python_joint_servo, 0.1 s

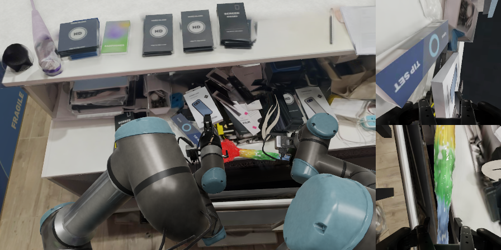R joints 71 -76 131 -148 -89 73, 463 -321 14, 7 -1 -100, 100 -5 7, 46. L joints 29 -43 122 -211 -32 40, 583 -9 48, 91 10 -39, 38 17 91, 44. Camera 81 -13 968, 46 8 -88, 9 -99 -4
right.servo_j([1.232, -1.333, 2.288, -2.586, -1.554, 1.282])
right.gripper.move(0.046)
left.servo_j([0.503, -0.758, 2.126, -3.675, -0.562, 0.689])
left.gripper.move(0.044)

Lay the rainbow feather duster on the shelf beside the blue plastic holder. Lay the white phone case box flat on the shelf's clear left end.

right.gripper.move(0.006)
left.servo_j([0.501, -0.769, 2.129, -3.666, -0.560, 0.687])
left.gripper.move(0.003)
